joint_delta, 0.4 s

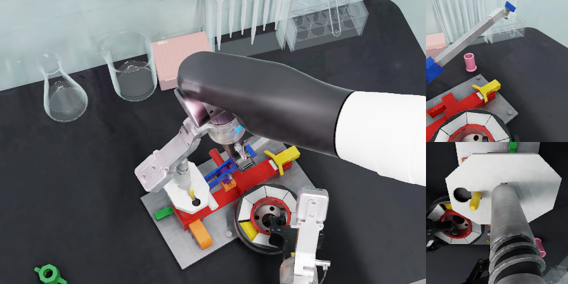R joints 108 1 -129 -61 38 31 68, 497 -47 153, 5 -16 -99, 95 31 -1, 18. L joints -25 3 72 -90 -53 24 60, 403 -131 59, 77 -26 -58, -32 -95 0, 38. Camera 93 86 1089, 42 -10 -90, -23 -97 0

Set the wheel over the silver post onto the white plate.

R500500500500500500500482 L508497507488504502515462
